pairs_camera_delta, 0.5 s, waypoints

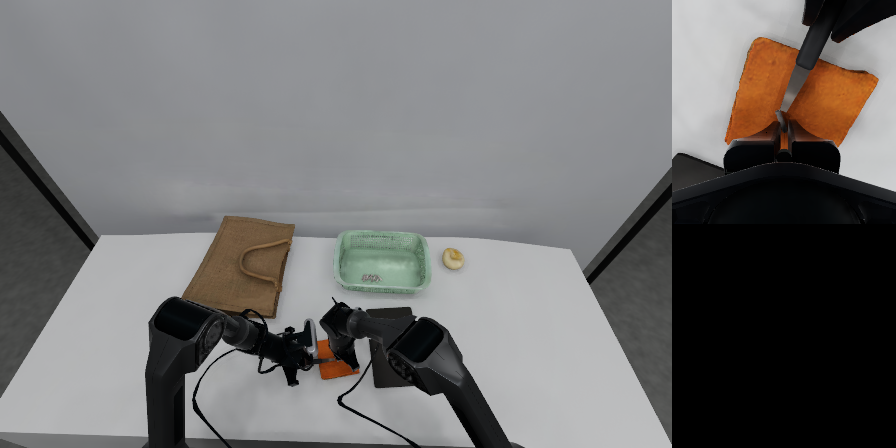R 18 356 977, 5 65 76, -51 -63 58, 5. L -74 364 951, 54 49 69, -15 -75 65, 13. Camera 989, -2 -67 -74

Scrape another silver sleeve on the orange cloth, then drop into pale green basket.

R: position x=-3 y=+0 z=+1 rotation rx=+0.2 ry=+0.9 rz=+0.2 grip=-5 | L: position x=+0 y=+0 z=+0 rotation rx=+0.0 ry=+0.0 rz=-0.1 grip=-13
